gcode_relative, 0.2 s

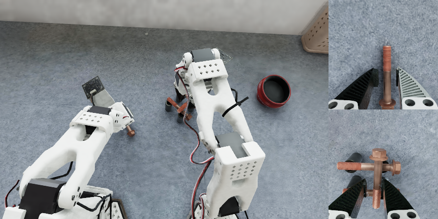R 229 -67 60, -1 -1 -100, -67 -74 2, 9. L 204 84 19, 30 -4 -95, 54 -82 20, 18. Camera 42 -2 451, 41 -1 -91, 3 -100 2

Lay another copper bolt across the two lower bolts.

T1 G91 G1 X0.2 Y0.1 Z-2.5 A0.0 B0.0 C0.0 S0.0
T2 G91 G1 X4.1 Y-4.3 Z0.3 A0.0 B0.4 C0.0 S15.6
